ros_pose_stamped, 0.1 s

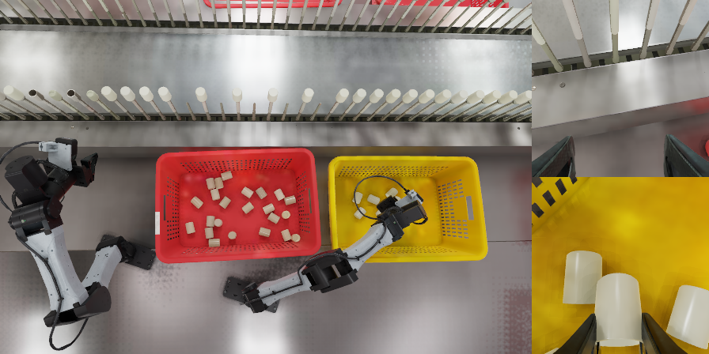R 469 -626 -58, 52 -29 -80, -50 -87 0, 27. L 257 353 191, 75 12 -65, 17 -99 1, 56. Camera 202 -146 1081, 18 0 -98, 32 -95 6
right_pose: {position: {x: 0.4689, y: -0.6265, z: -0.0585}, orientation: {x: 0.918, y: -0.245, z: 0.303, w: 0.078}}
right_gripper: {position: 0.0268}
left_pose: {position: {x: 0.2565, y: 0.3526, z: 0.1910}, orientation: {x: -0.906, y: -0.080, z: -0.415, w: 0.030}}
left_gripper: {position: 0.0558}

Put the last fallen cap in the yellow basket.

right_pose: {position: {x: 0.4682, y: -0.6294, z: -0.0617}, orientation: {x: 0.917, y: -0.248, z: 0.302, w: 0.078}}
right_gripper: {position: 0.0205}
left_pose: {position: {x: 0.2562, y: 0.3526, z: 0.1909}, orientation: {x: -0.906, y: -0.079, z: -0.414, w: 0.030}}
left_gripper: {position: 0.0563}
